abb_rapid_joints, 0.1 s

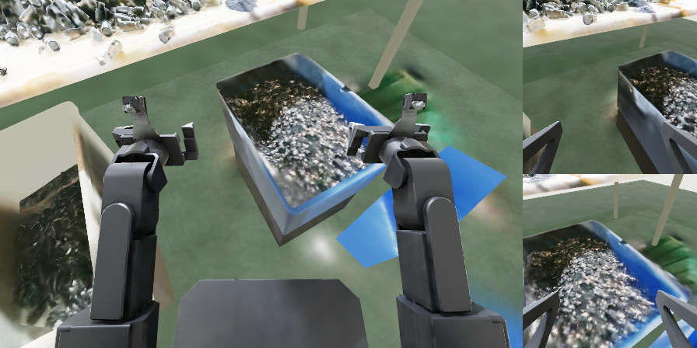R joints 2 5 -1 -112 -6 -1 43, 557 -220 -7, 93 3 -38, 2 -100 -3, 99. L joints -3 -4 1 114 5 1 -42, 550 225 0, 94 0 -35, 1 -100 1, 99. Torso joints 140. Base. Camera 220 24 381, 50 0 -87, 0 -100 -1
T_ROB_R: MoveAbsJ [1.5,4.8,-0.6,-112.1,-6.4,-0.9,42.6], vmax, fine, tool0;
T_ROB_R: g_MoveTo 99.2;
T_ROB_L: MoveAbsJ [-2.8,-4.5,1.1,113.9,5.1,1.5,-41.9], vmax, fine, tool0;
T_ROB_L: g_MoveTo 99.1;
Set_torso [140.0];
Set_base [0.0,0.0,0.0];

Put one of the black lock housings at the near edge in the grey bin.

T_ROB_R: g_MoveTo 99.8;
Set_base [9.3,3.2,-0.3];
